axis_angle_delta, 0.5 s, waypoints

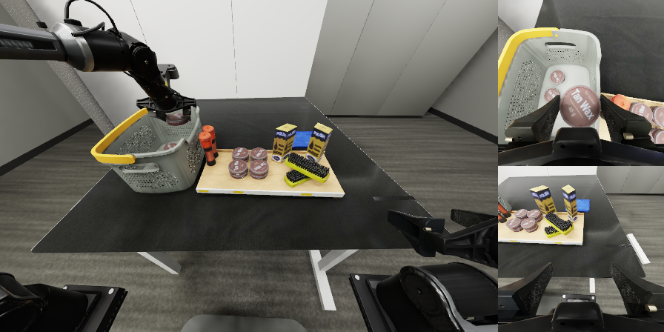R 90 -338 202, 78 -2 -63, -2 -100 1, 106. L 473 207 221, 56 7 -82, 8 -100 -3, 72. Camera -22 -24 439, 73 -2 -68, -4 -100 -1

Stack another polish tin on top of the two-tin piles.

right position: 0.0 0.0 0.0
left position: -2.0 -21.5 0.5; rotation: -0.05 -0.03 -1.00 37.6; gripper: 3.1
